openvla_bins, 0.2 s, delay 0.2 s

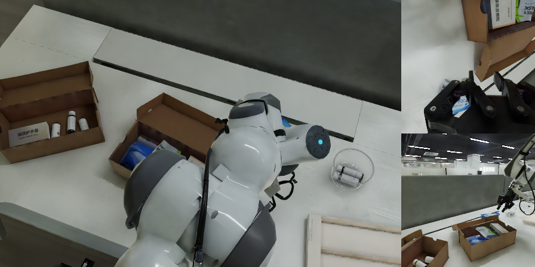R 133 51 1256, -33 10 94, -64 -75 -14, 40. Camera 1253, 0 -50 -86

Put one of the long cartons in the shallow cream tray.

110 132 125 122 130 119 123
